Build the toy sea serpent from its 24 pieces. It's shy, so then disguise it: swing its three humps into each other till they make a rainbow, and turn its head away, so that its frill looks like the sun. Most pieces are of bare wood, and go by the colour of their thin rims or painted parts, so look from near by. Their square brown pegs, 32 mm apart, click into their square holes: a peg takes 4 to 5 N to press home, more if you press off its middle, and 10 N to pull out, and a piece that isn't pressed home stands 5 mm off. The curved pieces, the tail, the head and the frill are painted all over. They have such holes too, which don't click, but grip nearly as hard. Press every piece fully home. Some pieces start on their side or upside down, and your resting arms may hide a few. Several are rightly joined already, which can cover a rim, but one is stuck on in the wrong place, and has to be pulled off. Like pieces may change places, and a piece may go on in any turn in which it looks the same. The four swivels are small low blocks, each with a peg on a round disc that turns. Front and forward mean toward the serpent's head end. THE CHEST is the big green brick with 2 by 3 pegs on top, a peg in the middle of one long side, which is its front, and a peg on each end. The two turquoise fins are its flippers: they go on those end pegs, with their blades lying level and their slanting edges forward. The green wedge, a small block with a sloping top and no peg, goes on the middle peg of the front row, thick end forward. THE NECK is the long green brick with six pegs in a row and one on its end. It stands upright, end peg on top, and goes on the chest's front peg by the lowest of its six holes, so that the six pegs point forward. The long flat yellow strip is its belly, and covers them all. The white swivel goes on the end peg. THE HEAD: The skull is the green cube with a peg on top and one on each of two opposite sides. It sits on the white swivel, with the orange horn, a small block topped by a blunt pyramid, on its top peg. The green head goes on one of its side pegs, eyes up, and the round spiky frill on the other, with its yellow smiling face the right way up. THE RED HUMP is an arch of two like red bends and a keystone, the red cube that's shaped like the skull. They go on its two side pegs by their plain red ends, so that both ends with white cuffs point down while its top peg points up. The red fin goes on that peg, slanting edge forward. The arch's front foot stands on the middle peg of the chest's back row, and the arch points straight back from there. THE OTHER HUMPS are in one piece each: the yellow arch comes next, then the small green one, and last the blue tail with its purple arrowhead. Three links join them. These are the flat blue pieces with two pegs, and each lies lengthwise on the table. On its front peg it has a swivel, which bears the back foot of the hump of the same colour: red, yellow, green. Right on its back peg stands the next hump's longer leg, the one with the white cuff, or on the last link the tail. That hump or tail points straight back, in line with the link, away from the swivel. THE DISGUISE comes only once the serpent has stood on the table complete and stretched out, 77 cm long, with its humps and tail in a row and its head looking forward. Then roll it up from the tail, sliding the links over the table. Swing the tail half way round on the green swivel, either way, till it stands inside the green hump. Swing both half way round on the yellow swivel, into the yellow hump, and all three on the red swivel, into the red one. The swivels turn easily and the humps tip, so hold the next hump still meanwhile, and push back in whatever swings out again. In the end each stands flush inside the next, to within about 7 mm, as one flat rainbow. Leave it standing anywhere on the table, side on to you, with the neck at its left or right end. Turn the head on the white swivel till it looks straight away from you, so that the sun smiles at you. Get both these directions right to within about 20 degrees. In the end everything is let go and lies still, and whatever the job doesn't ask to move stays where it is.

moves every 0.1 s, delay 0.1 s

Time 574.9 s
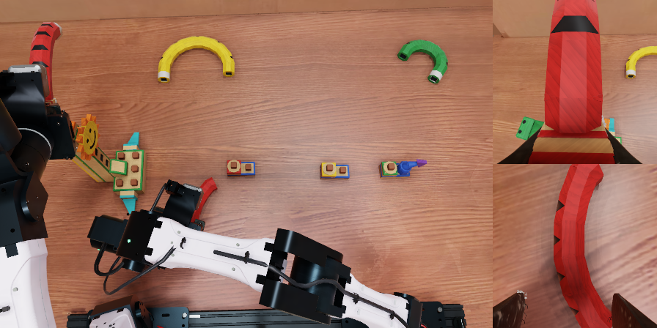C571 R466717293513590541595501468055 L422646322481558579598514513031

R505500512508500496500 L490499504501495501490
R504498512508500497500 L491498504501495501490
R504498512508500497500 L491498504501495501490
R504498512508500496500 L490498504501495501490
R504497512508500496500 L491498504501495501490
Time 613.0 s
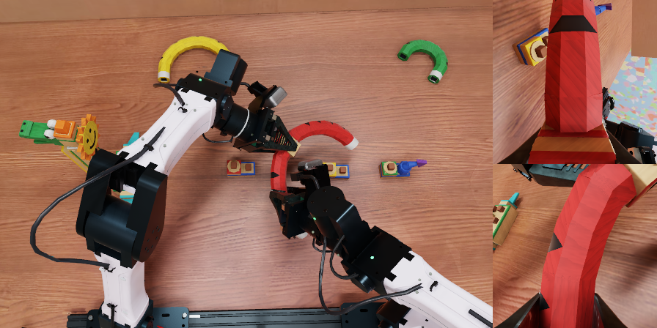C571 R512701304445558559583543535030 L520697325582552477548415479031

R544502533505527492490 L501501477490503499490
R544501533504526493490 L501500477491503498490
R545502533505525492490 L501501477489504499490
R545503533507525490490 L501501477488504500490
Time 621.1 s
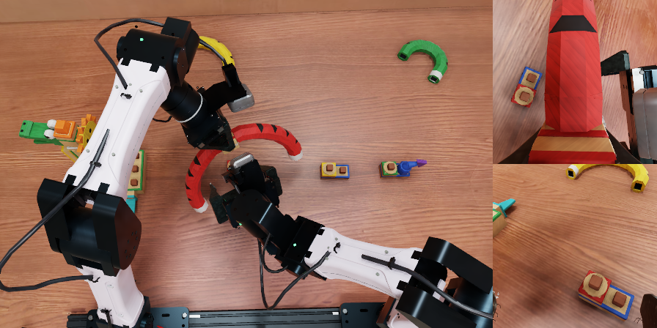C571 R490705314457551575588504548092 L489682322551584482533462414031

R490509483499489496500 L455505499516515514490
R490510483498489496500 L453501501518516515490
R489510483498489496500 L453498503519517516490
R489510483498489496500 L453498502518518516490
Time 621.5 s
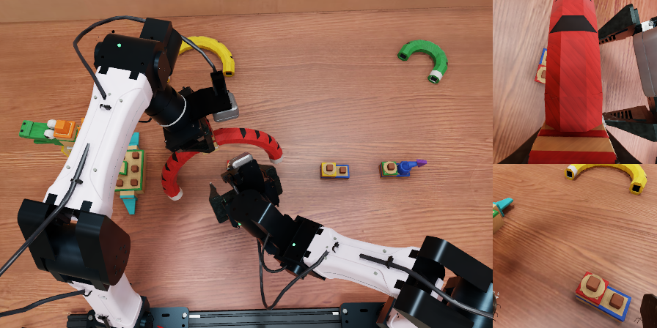C571 R490705315457550575588503548092 L478680321542591491522481404031

R489510483498489496500 L452504504515518517490
R489510483498489497500 L454510506513518517490
R489510483498489497500 L463513505508513514490
R493510486498491497500 L471520506504508512490
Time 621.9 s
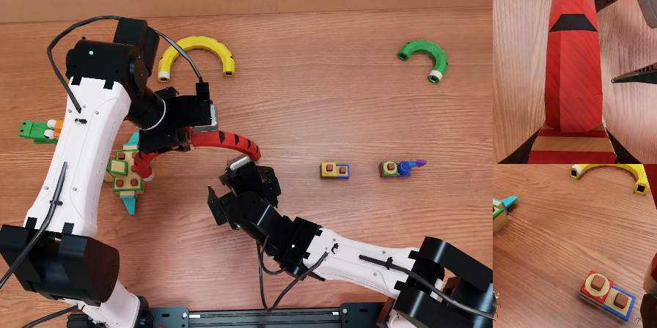C571 R489705313455550574586503550092 L470678321534594498508495400031

R496510489498493497500 L477523507502504511490
R497510490498493497500 L479526507500501510490
R497509490498494497500 L481524506499500510490
R496509490498494497500 L483521506499499508490
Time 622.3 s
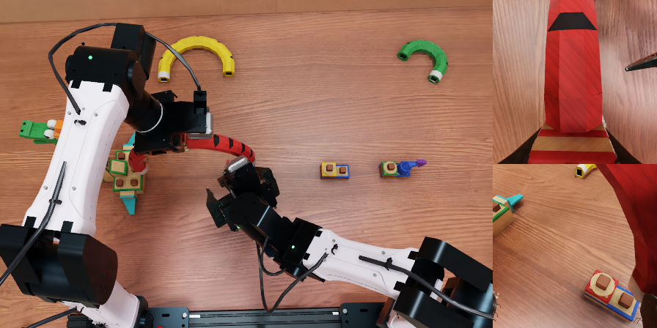C571 R488705313454551573585503552092 L468682322531595500502499400031

R496509490498494497500 L485520507499499507490
R496509490498494497500 L486520507499498506490
R496509490498494497500 L486519507499498506490
R496509490498493497500 L486514507499498506490
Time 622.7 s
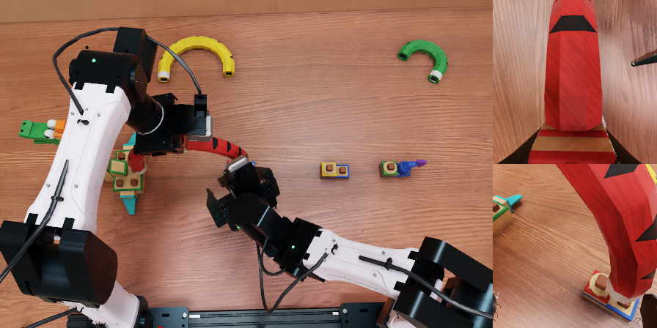C571 R488705313454551573586502552092 L467685323530596500501500400031

R496509490498493497500 L487510507500498506490
R496509490498493497500 L487509507500498506490
R496509489498493498500 L487509507500498506490
R496509489498493498500 L487509507500498506490
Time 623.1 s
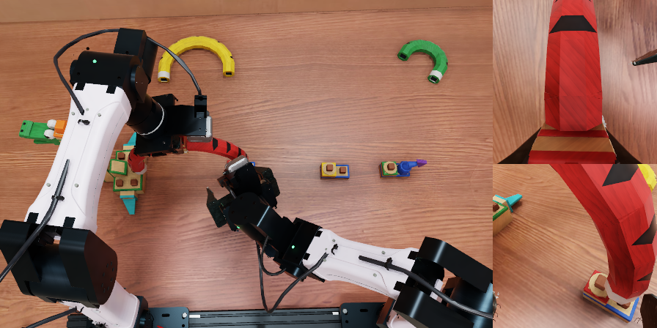C571 R488706313455551573585502552092 L467685323529596500501500400031

R495508490498494498500 L487509507500498506490
R495506491498494499500 L487509507500498506490
R494506492498495499500 L489509506500498505490
R494506491498495499500 L492508504499498503490
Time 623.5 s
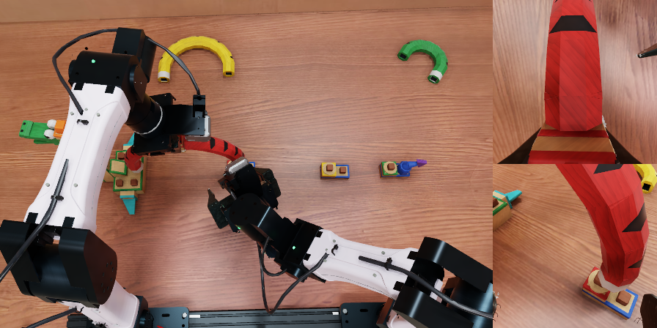C571 R489706312455551573585501552092 L465686324526596502502502400031

R494506491498495499500 L496507502
R494506492498495499500 L498507501
R494506492498495499500 L498507500
R494506492498495499500 L499507500
R494506491498495499500 L499507500
R494506492498495499500 L499507500
R495506492498495499500 L499507500
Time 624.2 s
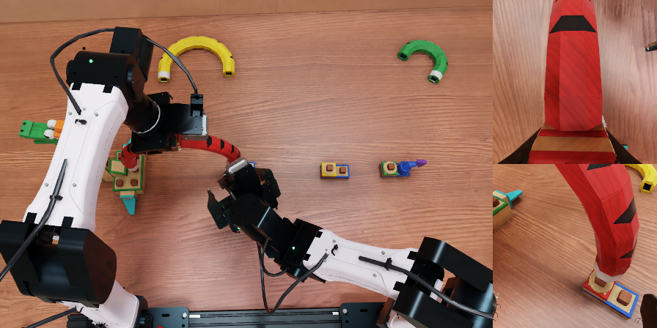C571 R488706312454551573585501553092 L464686324525597503503502400031

R496505493498495499500 L499507500
R496505493498495499500 L499506500
R496505493498496499500 L499505500
R496505494498496499500 L499503500
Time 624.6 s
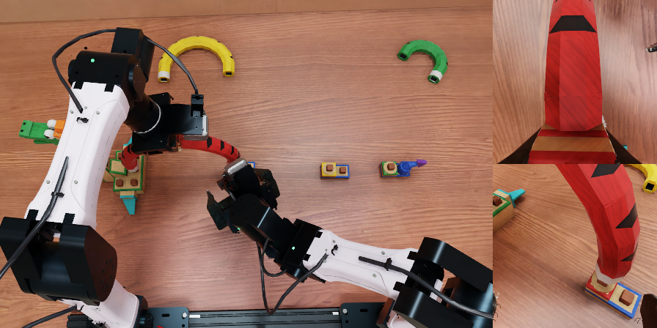C571 R488706312454551572584501554092 L464687324525597501503501400031

R497505494498496499500
R497505494498496499500
R497505494498496499500
R497505494498496499500
R497505494498497499500
R498505495499497499500
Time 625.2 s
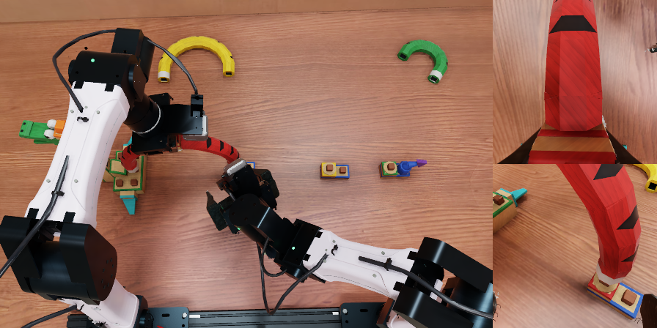C571 R488707311453552571584502555092 L464688324525597501503500400031

R498504495
R498504495
R498504495
R498504495
R498504495
R499504496
R499503497
R499502499
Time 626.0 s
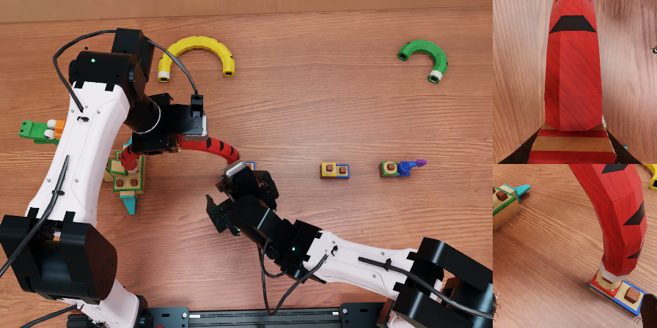C571 R488707311452553570583501556092 L464688324525597501503500400031

hold
hold
L501502500500500501490
L503504501501501502490
L503506501
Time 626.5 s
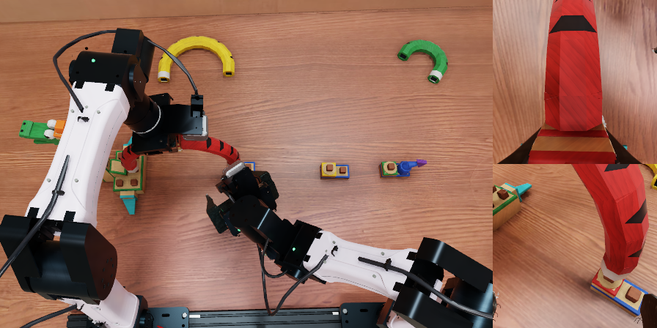C571 R487707310452553570583501556092 L463688325524597501503501400031

L503506500
L502504498
L503502498
L503500499
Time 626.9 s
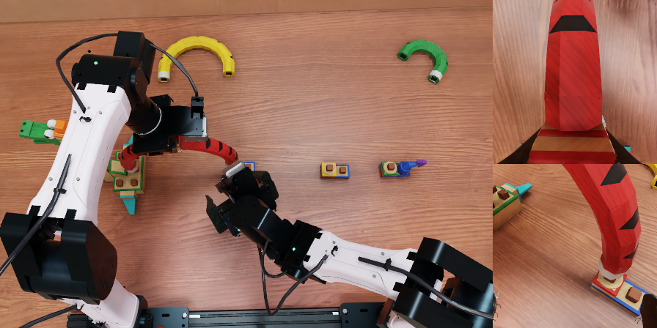C571 R487707310451553570583501556092 L463690325523597502503501400031

L504499499
L504499499
L503499499
L503498499
L504498499
L504498499
L504498499
L504498499
L504498499
L503498499
L502498500
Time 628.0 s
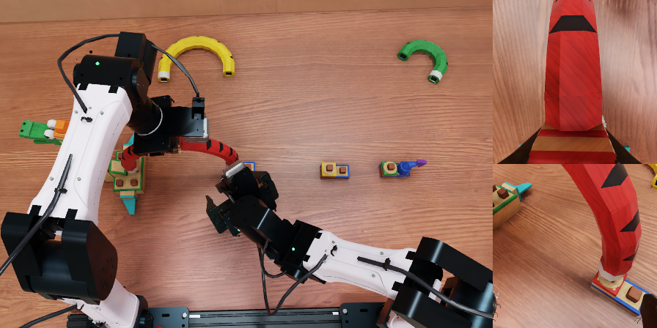C571 R487708310452553570583501556092 L463690325523597501503501400031

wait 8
L500499500500500499490
L500500500500499498490
hold
hold
hold
hold
L502500500500500499490
L503501500500501500490
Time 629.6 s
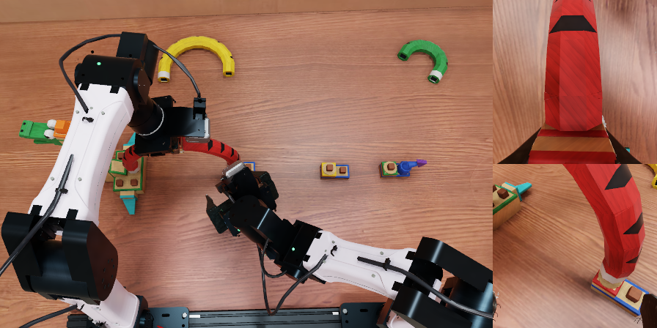C571 R487708310452553570583501556092 L464690325524597501503500400031

L502501500
L501502500
L500503499
L500504498499500501490
L500505496
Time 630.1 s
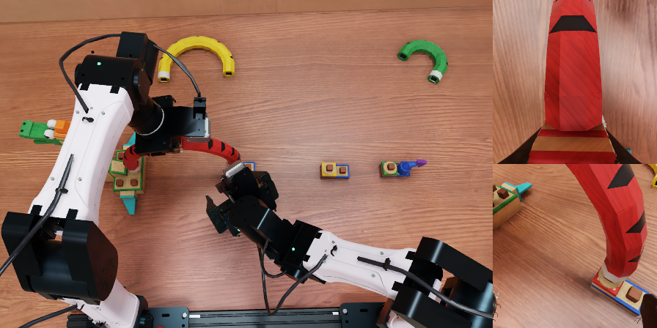C571 R487708310452553570583501556092 L464691325524597501503501400031

L500506495498500501490
L500505495
L500503497
L500502497
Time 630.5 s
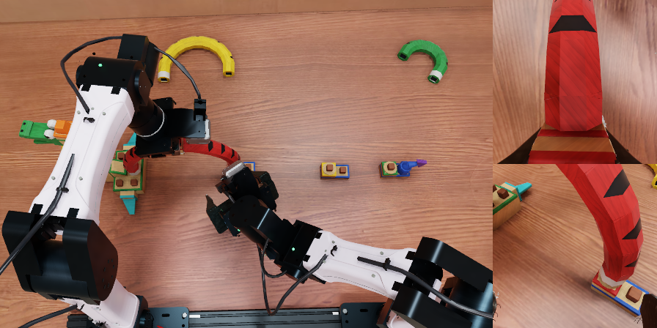C571 R487708310452553570583501556092 L464692324524597500503500400031

L500502497
L500502497
L500502497
L500502497
L500502497
L500502497
L500502498
L500502498
L500502498
L500502498
L499507498498500501490
L498513499497500502490
L496518499495500503490
L496521498493500503490
L496521498493500503490
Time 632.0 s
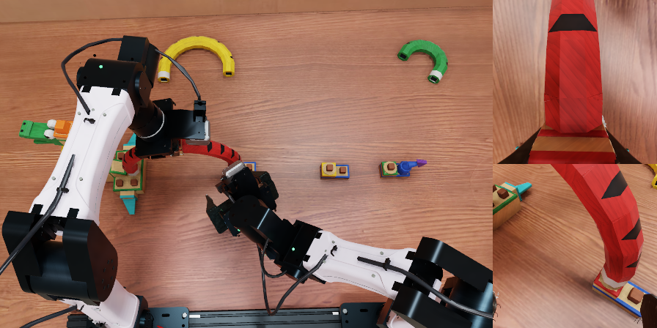C571 R487708310452553570583501556092 L464692324523597501504500400031

L496521497493500503490
L497521497493500503490
L497521497493500503490
L497521497493500503490
L497521497493500503490
L500506499498501501490
L504491500503501500490
L504492500
L503493500
L501494501
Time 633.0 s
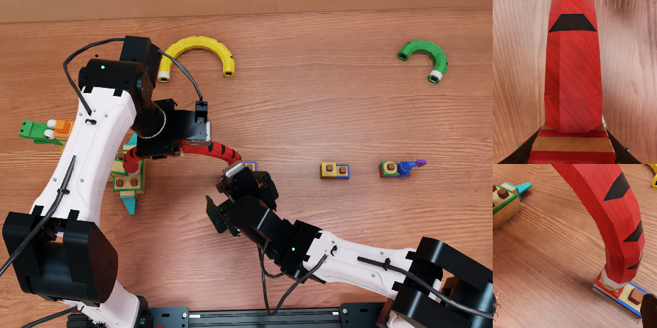C571 R487708310452553570583501556092 L464692324522598501503500400031

L500494502
L500497502501500500490
L500500503
L499500504
L499500504
L499500504
L499500504
L499500504
L499500504
L499500504
L499500504
L499500503
L500500503
L500500503
L499500503
L499500503
L499500503
L500500503
L500500503
L500500503
L499499503
L498499502501500499490
L498499502
hold
